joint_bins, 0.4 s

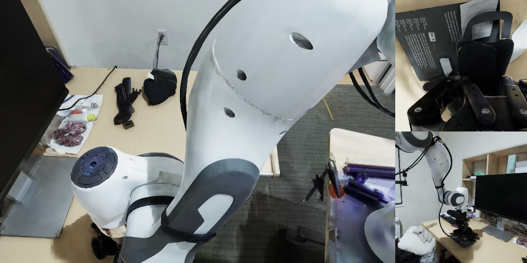R joints 13 37 4 -115 -4 153 11, 568 178 56, -1 1 -100, -17 99 1, 37. Camera 371 316 723, 19 -59 -78, -95 -31 0

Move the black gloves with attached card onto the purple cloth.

129 131 128 130 128 130 130 1
